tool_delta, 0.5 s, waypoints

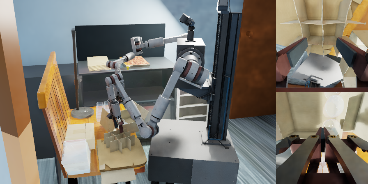R -144 783 1798, -2 100 -1, -87 -2 -49, 0. L -114 771 1463, 16 98 8, -49 1 87, 62. Camera 897, 0 34 94, 100 0 0

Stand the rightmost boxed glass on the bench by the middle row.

R497501542500500501524 L500499502500500500501
